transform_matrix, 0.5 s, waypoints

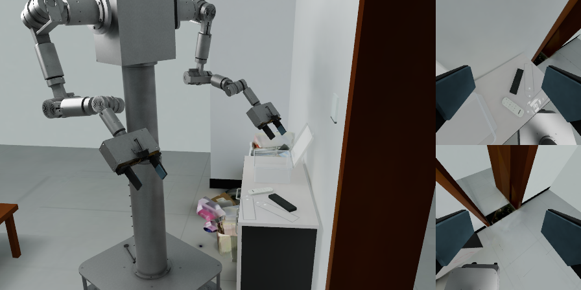R 545 -388 380, 76 2 -65, 2 -100 -1, 82. L 469 394 304, 72 0 -69, 1 -100 1, 82. Base. Camera 1344 -1009 845, -62 71 -34, 75 66 0
right matrix: 0.655 0.015 0.756 0.545 0.002 -1.000 0.019 -0.388 0.756 -0.011 -0.654 0.380; gripper: 0.082
left matrix: 0.694 0.007 0.720 0.469 0.015 -1.000 -0.005 0.394 0.719 0.014 -0.694 0.304; gripper: 0.082
base: 0.000 0.000 0.000

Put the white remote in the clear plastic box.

right matrix: 0.653 0.015 0.757 0.545 0.003 -1.000 0.018 -0.388 0.757 -0.010 -0.653 0.380
left matrix: 0.694 0.008 0.720 0.469 0.016 -1.000 -0.005 0.394 0.720 0.015 -0.694 0.304
base: 0.025 -0.005 -0.046
